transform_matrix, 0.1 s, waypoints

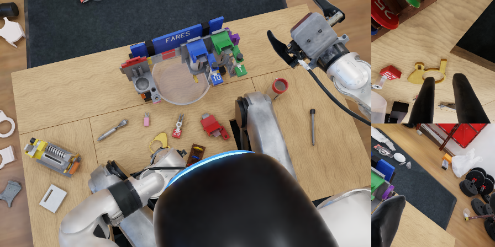R 330 -270 469, 96 7 -28, 21 -82 53, 85. L 211 62 215, 25 9 -96, -32 95 0, 20. Camera 118 34 942, 21 -9 -97, -38 -92 0
right matrix: 0.191 0.212 0.958 0.330 0.570 -0.819 0.067 -0.270 0.799 0.533 -0.278 0.469; gripper: 0.085
left matrix: -0.913 -0.320 0.253 0.211 -0.309 0.947 0.086 0.062 -0.267 0.000 -0.964 0.215; gripper: 0.020

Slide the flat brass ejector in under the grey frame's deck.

right matrix: 0.187 0.209 0.960 0.330 0.574 -0.816 0.066 -0.270 0.797 0.539 -0.272 0.470
left matrix: -0.921 -0.308 0.237 0.211 -0.294 0.951 0.093 0.065 -0.254 0.016 -0.967 0.202; gripper: 0.019
